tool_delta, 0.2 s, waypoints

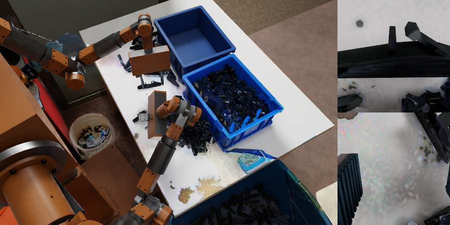R -81 914 511, -32 90 30, -1 -32 95, 46. L -72 923 705, 5 97 -24, 97 1 24, 76. Camera 988, 0 86 52, 100 0 0

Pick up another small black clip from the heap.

R501494504495510510499 L500500500500500500484
